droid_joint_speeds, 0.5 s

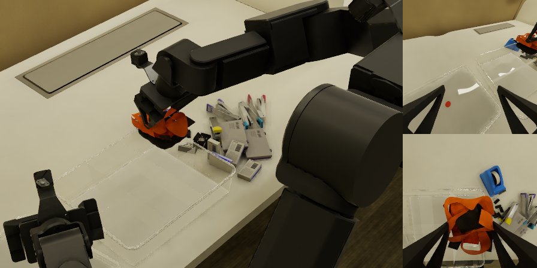R joints -65 1 83 -78 -60 -76 75, 506 43 132, 33 0 -94, -1 -100 0, 73. L joints -4 -40 15 97 47 -31 -41, 422 380 147, 80 -37 -47, -42 -91 0, 99. Camera -284 756 949, 53 -56 -63, -73 -69 -1

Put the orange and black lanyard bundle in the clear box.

[0.04, -0.02, -0.01, 0.03, -0.01, 0.01, -0.06, 0.42, 0.00, 0.00, 0.00, 0.00, 0.00, 0.00, 0.00, 0.01]
